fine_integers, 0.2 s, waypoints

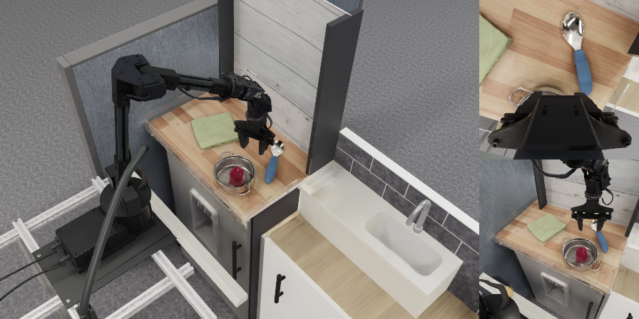R 307 -51 79, 1 -2 -100, 36 -93 2, 41. Camera -241 -662 929, 43 52 -74, 77 -64 0
30652,-5060,7933,30676,5741,74,4051

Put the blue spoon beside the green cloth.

31337,-7072,7121,30541,6851,19,3978
